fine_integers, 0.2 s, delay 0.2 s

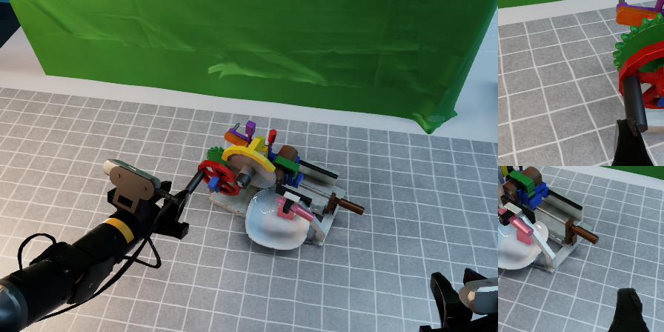R 261 -229 236, 83 16 -53, 24 -97 8, 30. L 389 175 124, 84 -28 -47, -32 -95 0, 32. Camera 93 -7 661, 57 9 -82, 16 -99 0
26080,-22940,23611,-26790,-3900,-15019,2984,38922,17534,12428,25258,-4077,15186,3151

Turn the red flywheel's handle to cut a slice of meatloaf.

26069,-22929,23593,-26799,-3894,-14998,3000,35112,18640,14525,25689,-4377,14605,3296
